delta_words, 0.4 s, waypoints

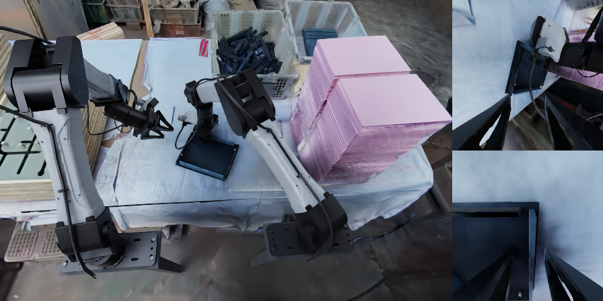R -51 747 506, 0 100 0, 34 0 94, 49. L -191 642 449, 71 70 6, 70 -71 5, 54. Camera 768, 3 86 51, 100 -4 0

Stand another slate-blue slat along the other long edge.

R left 3 up 85 away 5 tipaway 1 tipleft 1 open 1 L tipaway 0 close 1
